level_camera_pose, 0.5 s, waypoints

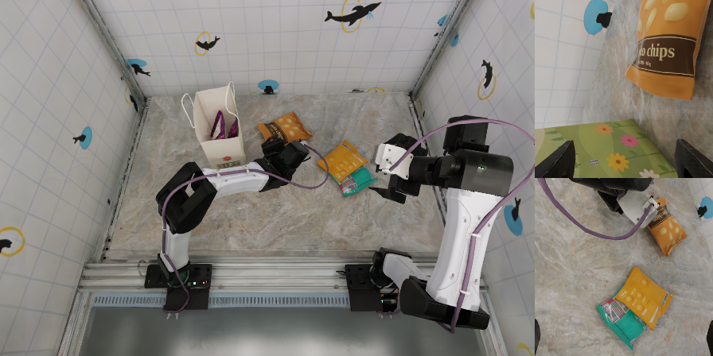R 240 595 354, -52 69 49, 26 -42 87, 96. L -3 806 572, -10 46 88, 34 85 -40, 58. Camera 943, -3 87 49, 100 3 0
R560649339448569549526458587096 L499701393490546588534585460058

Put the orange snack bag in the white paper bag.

R560649339448569550526458587096 L503725399506528596497596473058
